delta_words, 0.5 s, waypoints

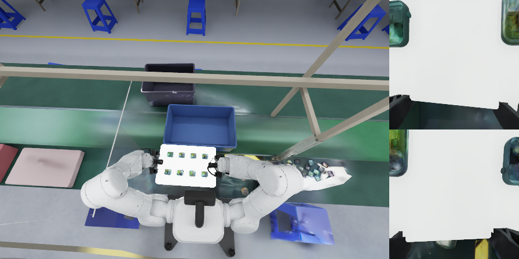R 143 1085 231, -17 97 18, 4 -17 98, 78. L -249 1083 256, 19 97 17, -5 18 -98, 78. Camera 1267, 0 91 42, 100 0 0

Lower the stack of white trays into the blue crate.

R right 6 up 34 away 15 tipaway 1 ccw 1 tipleft 2 open 1 L right 37 up 32 away 12 cw 2 tipright 2 open 1
